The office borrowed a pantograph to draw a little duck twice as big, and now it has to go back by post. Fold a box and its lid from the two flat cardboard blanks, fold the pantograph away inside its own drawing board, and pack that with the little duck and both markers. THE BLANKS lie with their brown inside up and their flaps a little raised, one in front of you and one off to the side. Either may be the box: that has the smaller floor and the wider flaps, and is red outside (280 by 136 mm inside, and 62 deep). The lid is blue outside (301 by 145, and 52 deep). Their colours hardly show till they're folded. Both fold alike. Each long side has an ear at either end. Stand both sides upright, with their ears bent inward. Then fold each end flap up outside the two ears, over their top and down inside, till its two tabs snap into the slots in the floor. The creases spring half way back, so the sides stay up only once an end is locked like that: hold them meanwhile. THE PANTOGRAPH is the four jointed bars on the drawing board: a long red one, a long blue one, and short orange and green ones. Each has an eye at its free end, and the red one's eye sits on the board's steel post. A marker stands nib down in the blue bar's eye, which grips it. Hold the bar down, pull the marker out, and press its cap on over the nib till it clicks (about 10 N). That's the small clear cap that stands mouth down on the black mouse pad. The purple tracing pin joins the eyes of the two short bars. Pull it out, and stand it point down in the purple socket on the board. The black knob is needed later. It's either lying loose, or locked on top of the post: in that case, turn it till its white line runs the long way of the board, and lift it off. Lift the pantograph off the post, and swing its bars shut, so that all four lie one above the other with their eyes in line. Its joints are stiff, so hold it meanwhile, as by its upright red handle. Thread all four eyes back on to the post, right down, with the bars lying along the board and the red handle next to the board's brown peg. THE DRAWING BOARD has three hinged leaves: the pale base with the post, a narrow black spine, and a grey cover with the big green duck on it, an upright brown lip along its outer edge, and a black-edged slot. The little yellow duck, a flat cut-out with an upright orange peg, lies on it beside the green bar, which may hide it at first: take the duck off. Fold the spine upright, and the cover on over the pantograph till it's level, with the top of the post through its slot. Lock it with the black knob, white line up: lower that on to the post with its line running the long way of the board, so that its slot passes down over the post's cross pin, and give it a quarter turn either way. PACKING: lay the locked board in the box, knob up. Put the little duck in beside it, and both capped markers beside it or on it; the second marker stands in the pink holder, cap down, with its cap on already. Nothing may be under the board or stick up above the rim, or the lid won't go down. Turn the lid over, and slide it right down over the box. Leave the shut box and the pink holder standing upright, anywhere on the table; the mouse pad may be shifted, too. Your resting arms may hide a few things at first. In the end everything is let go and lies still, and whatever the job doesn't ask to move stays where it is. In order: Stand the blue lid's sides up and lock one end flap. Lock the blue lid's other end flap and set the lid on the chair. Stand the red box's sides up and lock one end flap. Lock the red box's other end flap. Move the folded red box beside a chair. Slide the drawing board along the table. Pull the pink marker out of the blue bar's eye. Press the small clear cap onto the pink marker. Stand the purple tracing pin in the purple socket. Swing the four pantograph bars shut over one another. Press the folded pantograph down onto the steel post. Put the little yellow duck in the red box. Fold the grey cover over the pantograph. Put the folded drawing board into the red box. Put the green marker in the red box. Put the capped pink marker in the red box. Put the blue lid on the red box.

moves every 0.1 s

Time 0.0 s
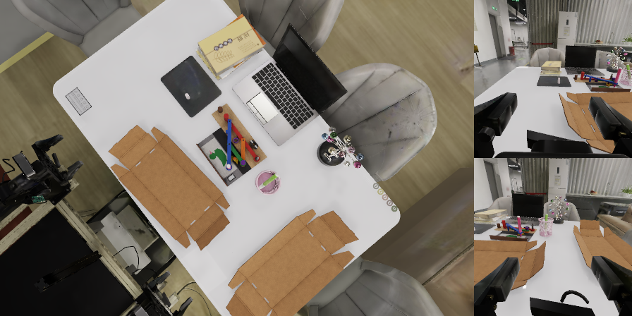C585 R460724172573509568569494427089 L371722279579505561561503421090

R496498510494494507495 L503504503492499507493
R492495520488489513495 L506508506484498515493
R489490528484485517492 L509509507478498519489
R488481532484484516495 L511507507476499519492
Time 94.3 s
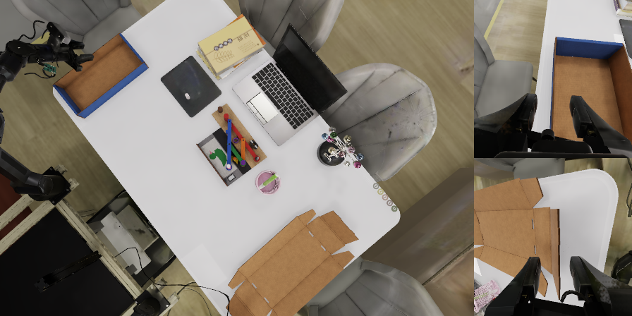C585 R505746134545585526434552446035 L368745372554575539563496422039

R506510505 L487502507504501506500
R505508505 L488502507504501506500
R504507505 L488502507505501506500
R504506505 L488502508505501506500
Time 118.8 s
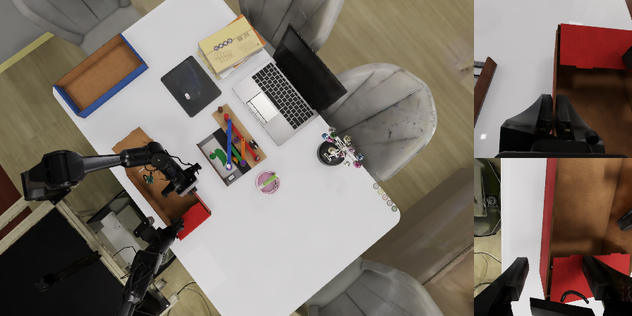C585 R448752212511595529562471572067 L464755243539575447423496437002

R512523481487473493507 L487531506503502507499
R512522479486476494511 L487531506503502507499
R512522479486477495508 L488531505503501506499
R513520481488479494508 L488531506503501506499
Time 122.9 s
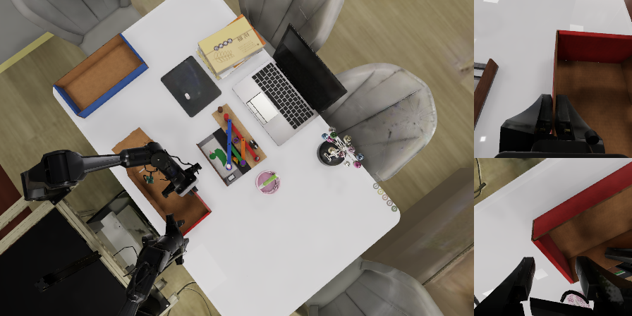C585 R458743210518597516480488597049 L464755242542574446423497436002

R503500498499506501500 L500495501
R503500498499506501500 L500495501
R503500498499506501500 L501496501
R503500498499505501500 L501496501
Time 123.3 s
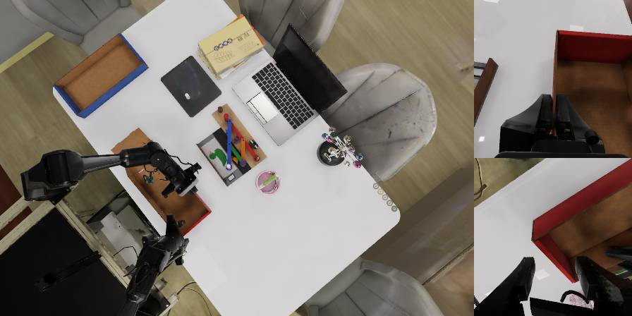C585 R459743210518597516483488598049 L464755242542573446424496436002

R502501499499503500500 L501496501
L501496501
L501496501
L501496501
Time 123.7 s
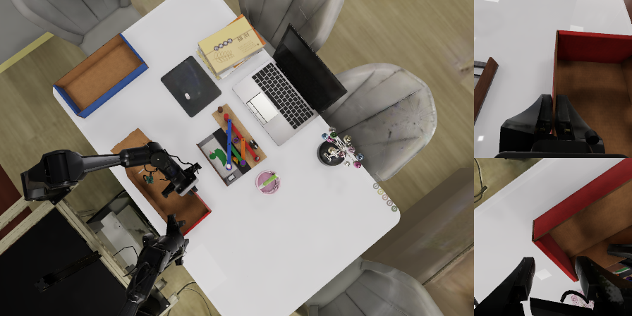C585 R459743210518597515484487598049 L464755243542573446424496435002

L501496501
L501497500
L501497500
L501497500
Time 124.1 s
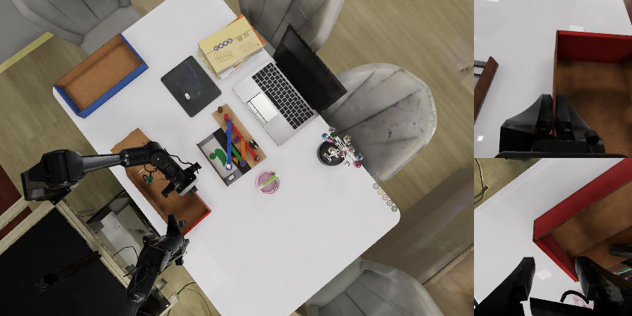C585 R459743210518597515485488598049 L464755243541573446424495435002

L501497500
L501497500
L501497500
R499498503501503503500 L501497500501501499539
R499496506502505505500 L501497500501501499539
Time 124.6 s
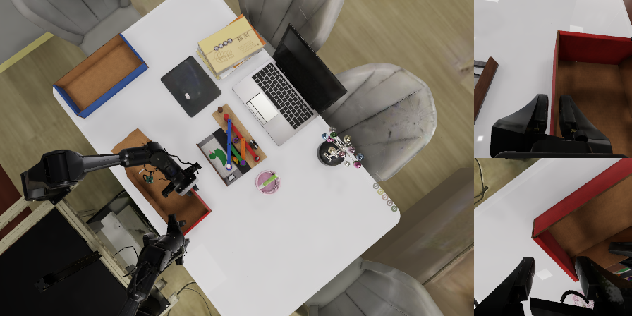C585 R459743210518597515485488598049 L464755243541573446424495435022

R497492513504510510500 L496492503501502499528
R496490518506514514500 L492487507501502500508
R495489520506515516500 L486479515501501502500
R495490520506515516500 L481476522501499504500
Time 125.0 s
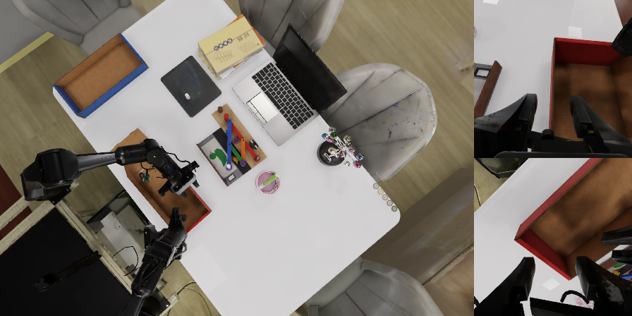C585 R459740216508598518500482598049 L462749245541573445423495436039

R495492516505512513500 L482480522502498504500
R494493518505513514500 L485483520502493508500
R494493521506514515500 L488486519503488512500
R493492525507516518500 L488487519503484513500
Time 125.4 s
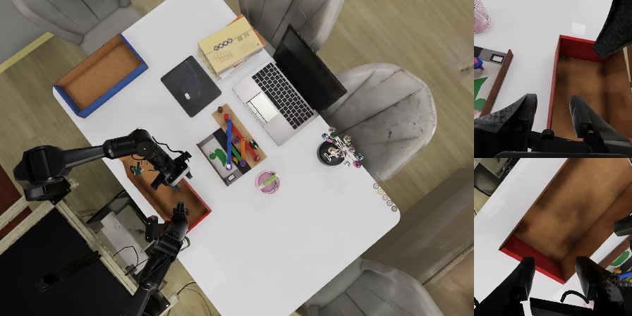C585 R458739222498598521515479597049 L457742252539577450430489429039

R492491527508516519500 L489486521504481512500
R493492519506512514500 L493492516503486508500
R493492518506511513500 L493497517503487507491
R494491518506511513500 L493500518504487506491
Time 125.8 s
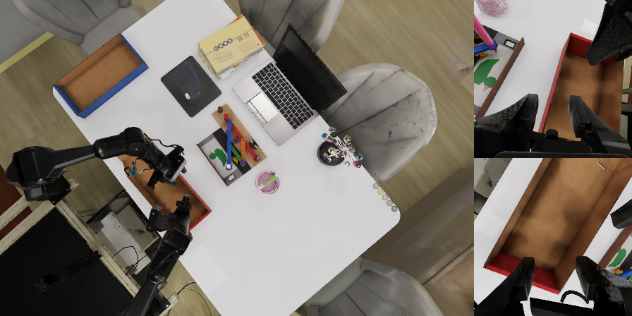C585 R458738228488596526530478593049 L454737256539582457443485419034

R494490519506511513500 L493501519504486506495
R494491513505508510500 L496503514504491505500
R494490511505507509500 L497505513503492504494
R494490510505506509500 L497507513504493503494
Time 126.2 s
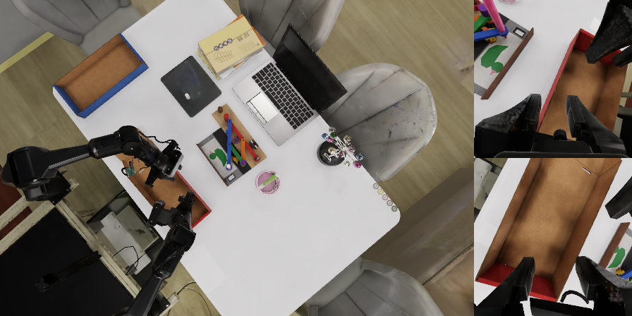C585 R457738232483594529539479590049 L452736259538584462453483414028

R494489512506507509500 L498506514504492503500
R494489512506507509500 L498506515504492503500
R493489512506507509500 L499506516504492502500
R494488512506507509500 L499507516505492502500
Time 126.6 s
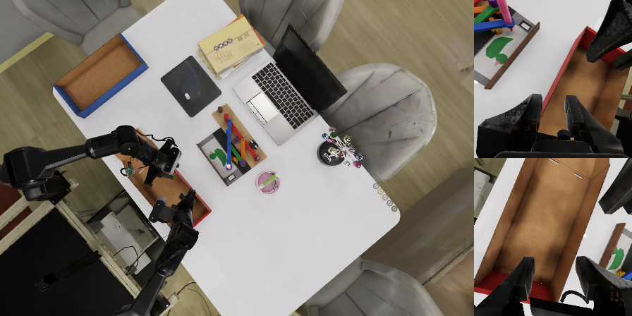C585 R457738235479592532544480587049 L450736261537586466460482410026

R495488510505506508500 L500507513504494501500
R495488508505504506500 L502507511504496500500
R495489505504503505500 L504506510504498500500
R495489504504503504500 L505506509504498499500
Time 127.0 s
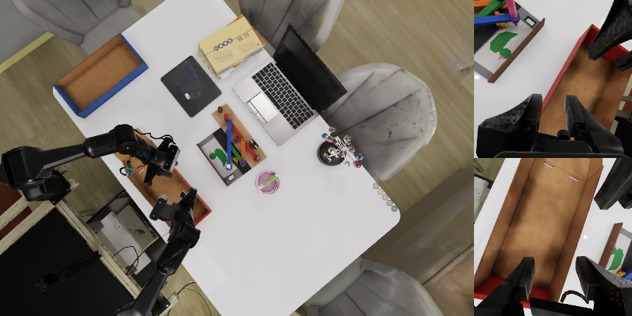C585 R457738236477592533547480586049 L449736262537587467463482409026

R495489504504503504500 L505506508504498499500
R495489504504502504500 L505506508504499499500
R495489504504502504500 L505506508504499499500
R495489504504502504500 L505506508504499499500
R495489504504503504500 L505506508504499499500
R494489503504503504500 L505506508504499499500
R494489503504502504500 L505506508504499499500
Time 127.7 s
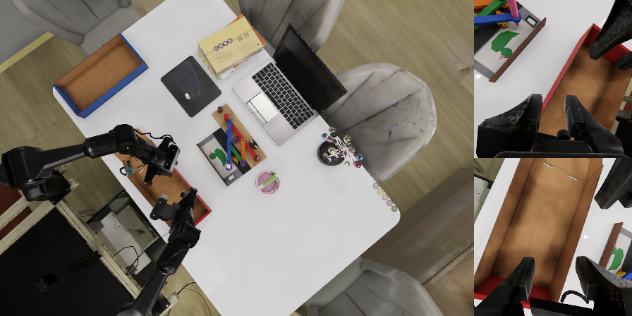C585 R457738236477592533547480586049 L449736263537587468463483409026

R495489503504502504500 L505505507503499499500
R495488503504502504500 L504505505
R495488503504502504500 L502504502
R494489504504503504500 L502504502
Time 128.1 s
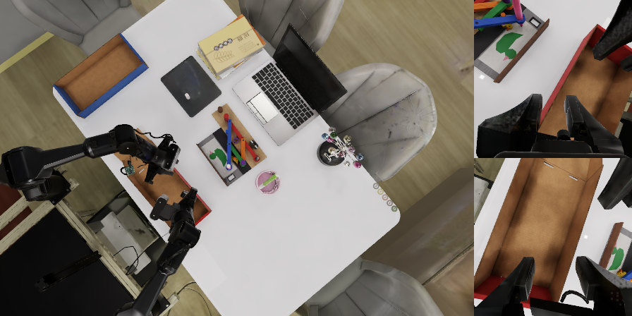C585 R457738236477592533547481586049 L450736264538587470464485408026

R494489504504503504500 L502504502
R494488504504502504500 L502504502
R495489504504502504500 L502504502
R494489504504502504500 L501505502
R494489504504502504500 L501505502
R494489504504502504500 L501505502
R494489504504502504500 L501505502
R494489504504502504500 L501505501
R494489504504502504500 L501504501
R495490503504502503500 L501503501
R497491501503501502500 L500503501
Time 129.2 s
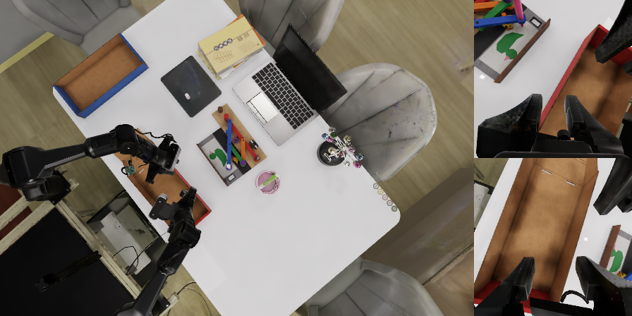C585 R456737237475590535549481585049 L450737264538587470464485408026

R499493500 L500502501
R500495500
R499495500
R499495500
R499495500
R499497508502505505500 L494502508501493503493
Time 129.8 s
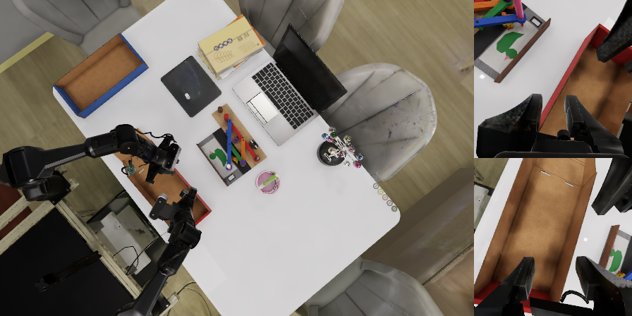C585 R456737237474590536550480584049 L450737264538588471464485408025

R498498515503509510500 L488502515502486506493
R499499522504512513500 L484502519502481508490
R500503525504514515500 L482499521502479508494
R501506526505514515500 L482497522503478508492
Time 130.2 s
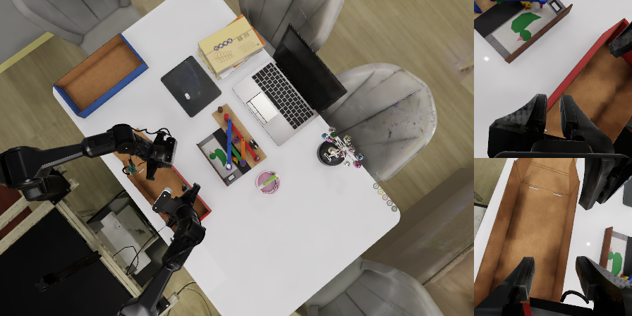C585 R455737243467585542561485578049 L446739270534592480484484403013

R502507526505515515500 L481497522503478508495
R502507526506515516500 L481498523504478508495
R500506526506515518500 L480498523504478508500
R500504521506512515500 L481498524505478506494
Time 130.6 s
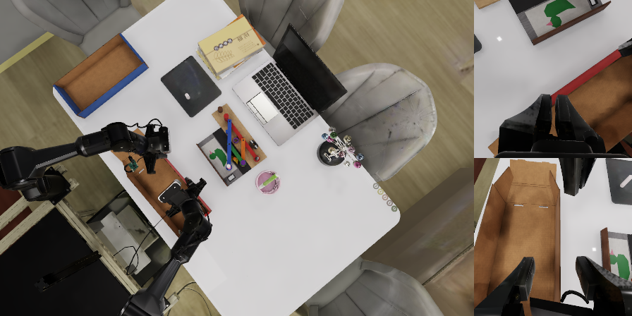C585 R455740250461576551574493567049 L441739277530595491509488401002

R499503516505509512500 L481498525506478505500
R499500510503506507500 L479499525506478506500
R499499505502503504500 L480500524506479507500
R499499502 L485499518505485505500
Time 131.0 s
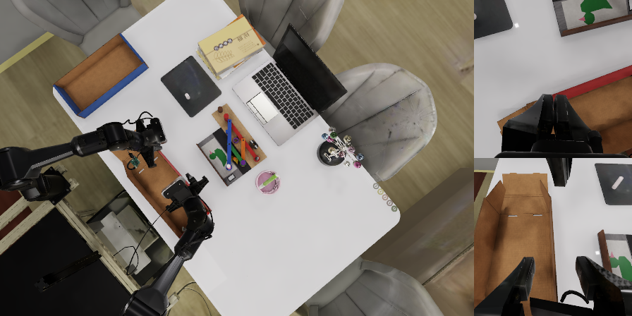C585 R456741253459572555578497562049 L436739283525597502532494406000

R499499501 L486500517505486503500
R499499501 L487500516505486501500
R499499501 L489500516505486500500
R498499501 L491500515506488500500
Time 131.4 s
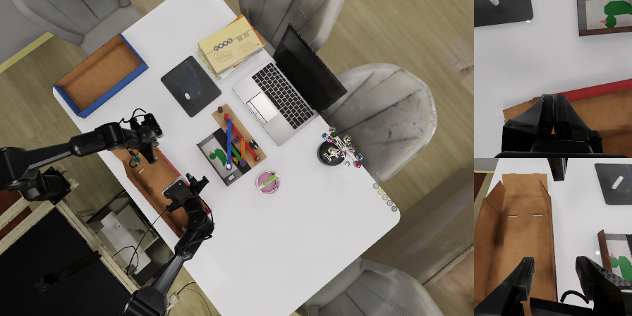C585 R456741253459572556578497562049 L433740287523597508546496411000

R499498501 L492500514506489500500
L492500513505490500500
L492500513505490499500
L493500512505492499500
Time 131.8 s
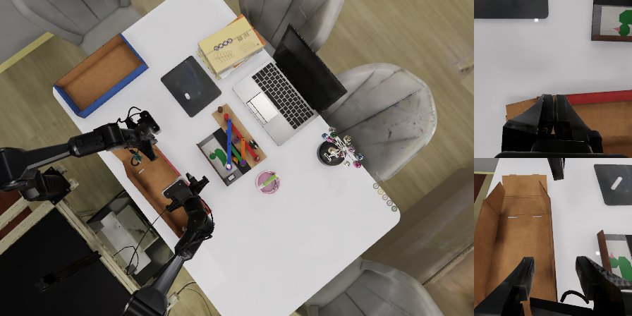C585 R456741254459572556579497562049 L431741289522597512556498418000

L493499510505492499500
L493499510504492499500
L495498509504494500500
L497497508504497500500
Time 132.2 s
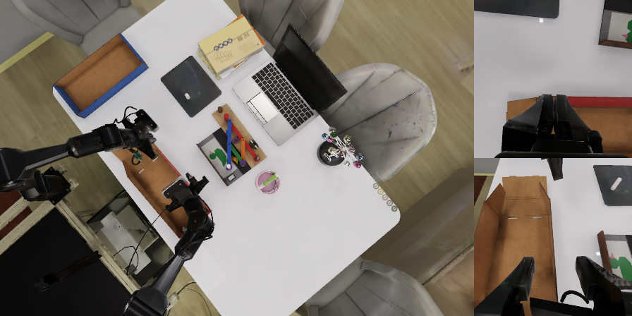C585 R455741254458571556579498561049 L430742290522597515563497422000

L497497507504499500500
L497497506504500501500
L497497506504501501500
L497498506504501501500
L498497506504501501500
L497497506504501501500
L497498506504501501500
L498497506504501501500
L497498506504501501500
L497497506504501501500
L497498506504501501500
L498498506504501501500
L498497506504501501500
L497497506504501501500
L497498506504501501500
L497498506504501501500
L498497506504501501500
L498497506504501501500
L497498506504501501500
L497498506504501501500
L498497506504501501500
L497497506504501501500
L497498506504501501500
L497498506504501501500
L497498506504501501500
L497498506504501501500
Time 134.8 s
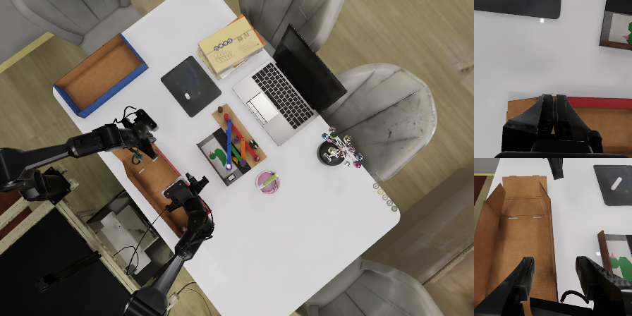C585 R455741254458571556579498561049 L430742290522596515564498423000

R493512506497496501500 L497498507505501501500
R486524513494491502500 L497500506505500501500
R487523512494491502500 L498500504503500500500
R485526512495494502500 L499501503
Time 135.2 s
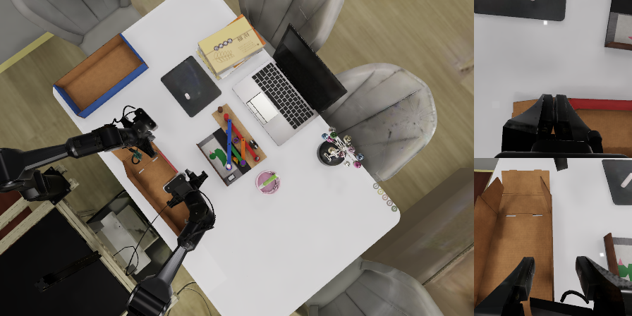C585 R454746257455573552576500566049 L429742292521596518564501423000

R485525512497497501500 L499501502503501500500
R485527516 L499501503504501500500
R485529519 L498502504504500500500
R489519514500499499460 L500501502503500500500
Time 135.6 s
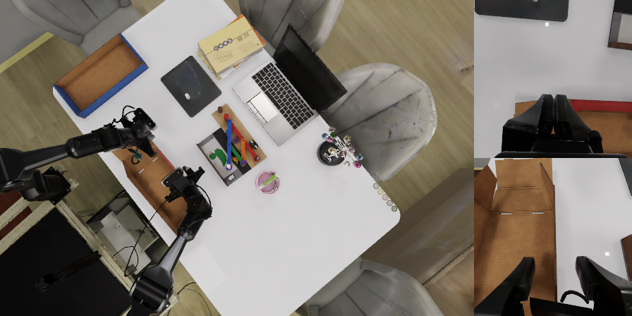C585 R450756260454574549575503566043 L428743293521596520564502423000

R493509509500499499460
R496501505500498499465
R498499504501499500484
R498499502
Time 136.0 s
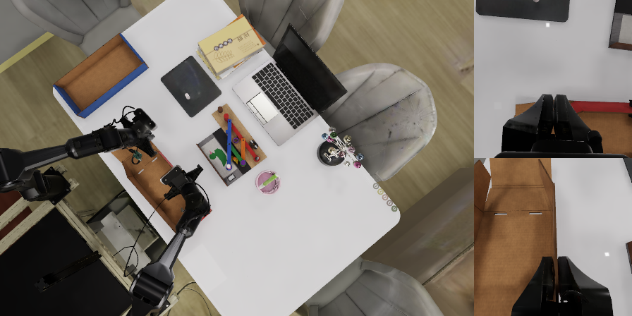C585 R449757262454574549575503566003 L429743293521596521564503423000

R498500501
R497500502
R497500502 L500501500
R498499502 L499502499
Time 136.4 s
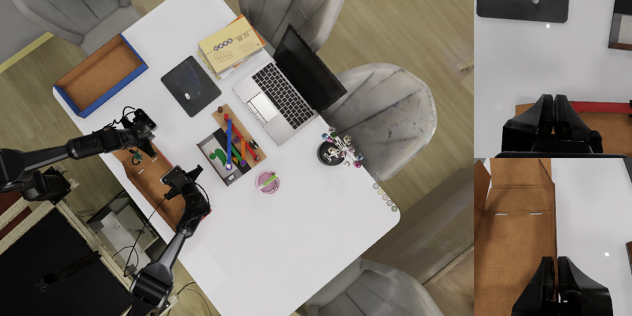C585 R449757262454574549575503566003 L429743293521595522564504423000

R497500501 L499513498
R498500501 L499524498
R498500502 L499529498
R497500502 L499532498
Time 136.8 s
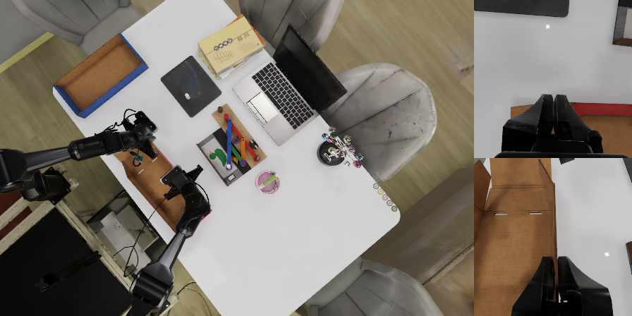C585 R449757262454574549575503566003 L428748292522595522564503423000

R497499502 L492524489
R497500501 L485515481499501501500
R497500501 L480509474
R497500502 L480504473
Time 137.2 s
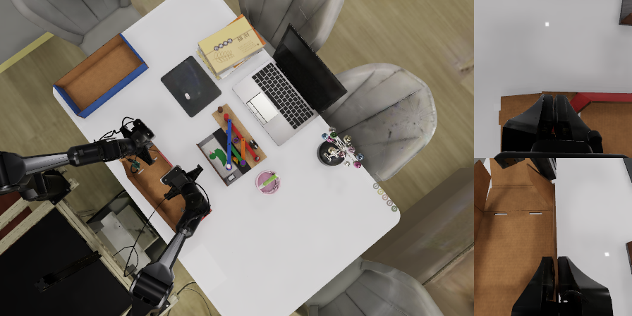C585 R449757262454574549575503566003 L423753286522595522563503422000

R497500502 L480504471
R497500502 L481506470499500502500
R497500501 L479493479496499506500
R497500501 L476480489493498509500
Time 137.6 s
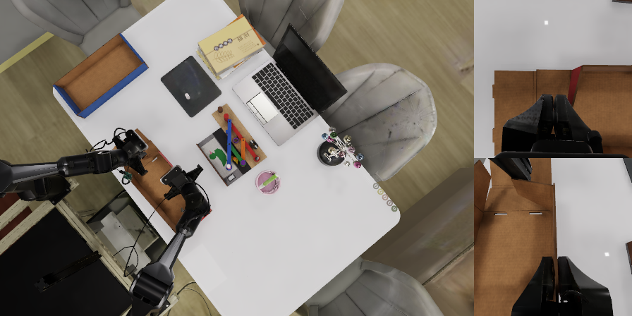C585 R449757262454574549575503566003 L418751278521596521563504422000

R498500501 L480482496494498509500
R498500501 L475490489495499508500
R498500501 L468499482496499507500
R498500501 L469503480496500507500
